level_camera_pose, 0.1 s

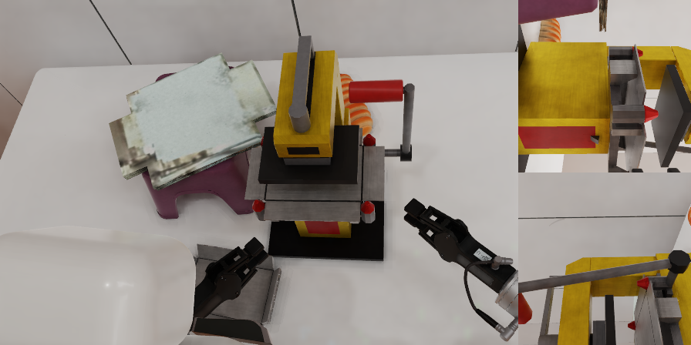R 64 678 303, -68 0 73, 0 100 1, 23. L -152 682 269, 75 0 66, 0 -100 0, 24. Camera 859, -18 85 49, 98 21 0
R516670326432500573500600501023 L462670317575500566500400500024

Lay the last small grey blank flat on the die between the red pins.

R516670325431500573500600500024 L462670317575499566499400500024
